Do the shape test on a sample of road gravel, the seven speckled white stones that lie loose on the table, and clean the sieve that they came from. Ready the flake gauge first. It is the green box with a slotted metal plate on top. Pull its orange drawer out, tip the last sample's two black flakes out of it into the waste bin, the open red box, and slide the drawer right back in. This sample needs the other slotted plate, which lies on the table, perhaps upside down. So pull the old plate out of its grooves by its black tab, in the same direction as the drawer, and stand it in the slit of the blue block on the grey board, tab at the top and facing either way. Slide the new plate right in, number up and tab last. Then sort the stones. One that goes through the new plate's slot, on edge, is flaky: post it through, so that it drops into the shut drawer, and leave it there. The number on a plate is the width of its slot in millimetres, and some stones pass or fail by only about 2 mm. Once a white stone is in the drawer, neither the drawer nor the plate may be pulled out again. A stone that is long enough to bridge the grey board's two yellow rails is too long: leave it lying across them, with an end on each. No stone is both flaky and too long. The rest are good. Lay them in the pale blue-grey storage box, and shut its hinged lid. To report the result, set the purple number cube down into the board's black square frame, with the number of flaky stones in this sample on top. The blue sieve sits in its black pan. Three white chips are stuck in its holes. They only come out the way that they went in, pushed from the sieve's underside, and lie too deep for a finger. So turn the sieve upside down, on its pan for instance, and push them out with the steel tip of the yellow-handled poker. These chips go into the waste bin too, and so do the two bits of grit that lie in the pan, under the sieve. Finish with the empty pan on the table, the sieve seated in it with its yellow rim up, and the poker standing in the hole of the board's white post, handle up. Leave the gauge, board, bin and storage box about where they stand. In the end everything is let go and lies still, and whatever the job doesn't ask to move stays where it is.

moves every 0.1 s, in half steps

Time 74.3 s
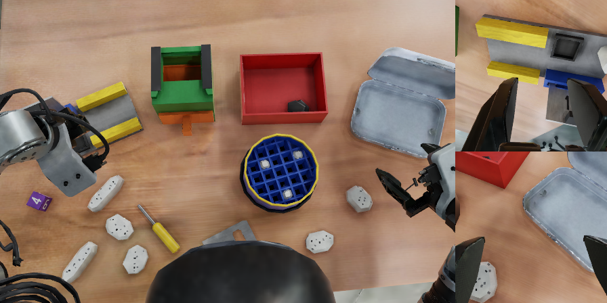C575 R570649288462560570589502546082e566637220 L440649296501595531415517451042e430608240

L533500489497498486500
L535498489497498486500
L533498489497498486500
L523498494499498490500
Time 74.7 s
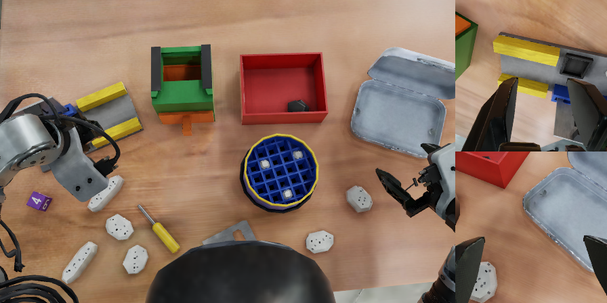C575 R570649288462560570589502546082e566637220 L446650294508595529417522450042e429609239

L523498492499498490500
L525500490497498488500
L531500487497498486500
L533500487498498484500e495492491
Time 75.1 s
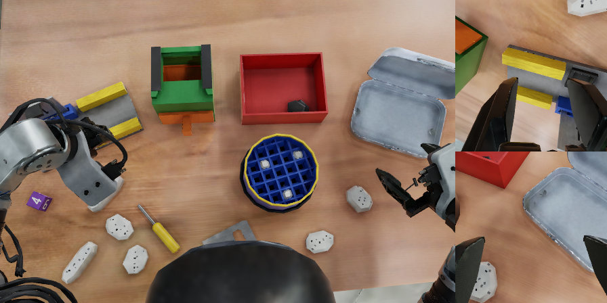C575 R570649288462560570589502546082e566637220 L450650292514595527419526448042e429609238

L536500485498498484500e495490491
L534504485496500484500
L533504487495500485500
L529504487495500485500
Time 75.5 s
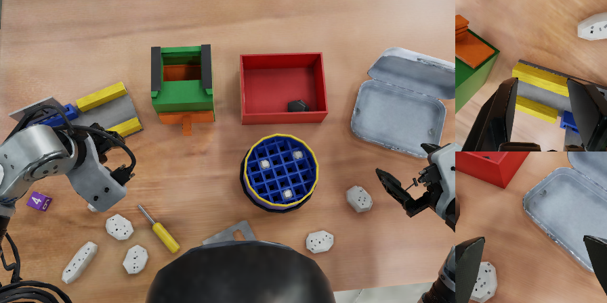C575 R570649288462560570589502546082e566637220 L455651290520595525421531447042e428608236

L532504485495500485500
L534504483496500484500
L536500483496498484500
L536500483496498482500
